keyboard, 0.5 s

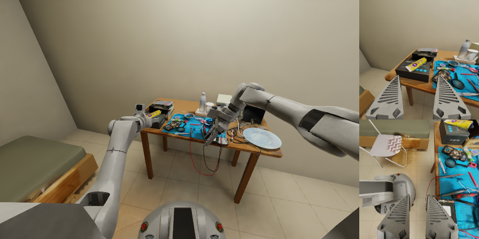R 166 498 615, -41 91 9, 21 0 98, 56. L -205 437 758, -1 42 91, 100 1 0, 119. Base. Camera 576, 0 50 87, 100 -1 0

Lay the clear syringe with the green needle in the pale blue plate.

R> x1 B 25 4 1.8
